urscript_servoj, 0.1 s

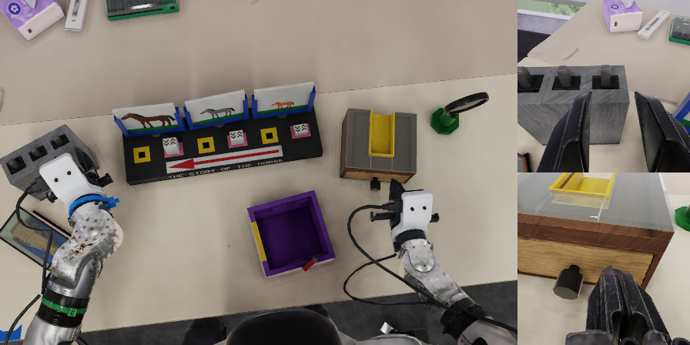R joints 10 -66 23 -14 57 -13 -23, 286 -257 39, 94 -1 -34, -1 -100 0, 0. L joints -19 63 -6 -19 -85 26 56, 360 297 157, 85 39 -35, 42 -91 1, 31. Camera 70 17 958, 28 -3 -96, -11 -99 0
servoj([0.1830, -1.1508, 0.4045, -0.2392, 1.0025, -0.2245, -0.4003]) # right
rq_move(255) # right
servoj([-0.3375, 1.1065, -0.0994, -0.3352, -1.4752, 0.4459, 0.9852]) # left
rq_move(157) # left

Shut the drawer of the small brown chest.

servoj([-0.3226, 1.1156, -0.0883, -0.3281, -1.4730, 0.4411, 0.9829]) # left
rq_move(159) # left
